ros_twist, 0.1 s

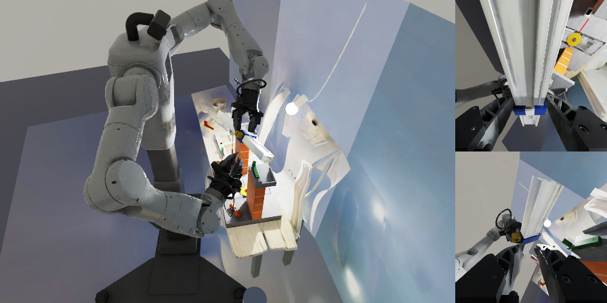R 299 -184 357, 46 86 21, 56 -10 -82, 24. L 328 -80 380, -16 -74 -66, 78 31 -54, 48. Camera 272 -894 1058, -1 73 -69, 100 1 0

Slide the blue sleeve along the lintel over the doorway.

right_twist: {linear: {x: 0.047, y: -0.004, z: -0.016}, angular: {x: -1.05, y: -0.33, z: 0.49}}
right_gripper: {position: 0.022}
left_twist: {linear: {x: 0.124, y: 0.079, z: -0.092}, angular: {x: 0.69, y: -0.61, z: -0.62}}
left_gripper: {position: 0.005}
